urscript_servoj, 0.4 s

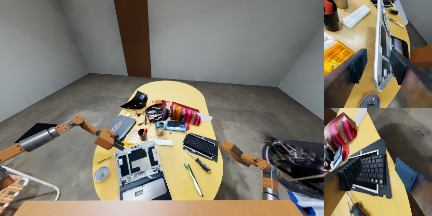R joints 98 -82 -61 -92 32 66 7, 501 -464 84, 72 10 -69, -42 -73 -54, 58. L joints -124 -50 141 -94 -92 67 31, 458 251 176, -10 -72 -69, -85 -31 44, 38. Torso joints 261. Base. Camera 55 -1 820, 78 -1 -63, 0 -100 1
servoj([1.7145, -1.4373, -1.0578, -1.5984, 0.5513, 1.1447, 0.1280]) # right
rq_move(87) # right
servoj([-2.1564, -0.8688, 2.4526, -1.6424, -1.6104, 1.1660, 0.5329]) # left
rq_move(145) # left
set_torso([0.261])
set_base([0.000, 0.000, 0.0000])

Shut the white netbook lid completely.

servoj([-2.1169, -0.8742, 2.4606, -1.6376, -1.5975, 1.1411, 0.5545]) # left
rq_move(148) # left
